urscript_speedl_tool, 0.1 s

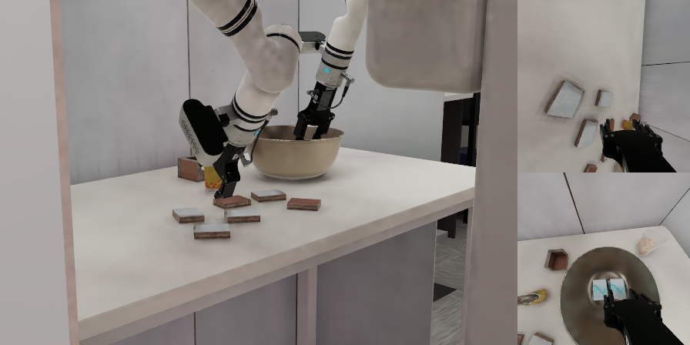R 109 244 1524, -26 91 31, 77 0 64, 46. L -77 255 1182, -32 66 68, -42 -74 52, 61. Camera 326, 0 21 98, 100 0 0

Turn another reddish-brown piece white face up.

speedl(in_tool([0.000, 0.000, 0.000, 0.00, 0.00, 0.00]), a=5) # right
rq_move(71) # right
speedl(in_tool([-0.080, 0.050, 0.008, 0.13, 0.10, 1.94]), a=5) # left
rq_move(2) # left
